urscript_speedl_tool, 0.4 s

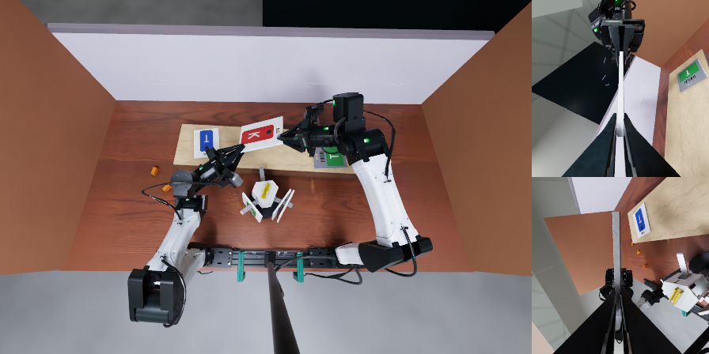R 54 519 307, -90 40 19, 35 91 -24, 7. L -65 561 288, 82 -18 55, 36 90 -24, 7. Camera 896, 1 94 34, 100 -1 0

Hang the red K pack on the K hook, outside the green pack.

speedl(in_tool([-0.002, 0.001, 0.002, 0.00, 0.01, -0.01]), a=5) # right
rq_move(255) # right
speedl(in_tool([0.002, -0.003, -0.001, 0.02, 0.00, 0.01]), a=5) # left
rq_move(134) # left
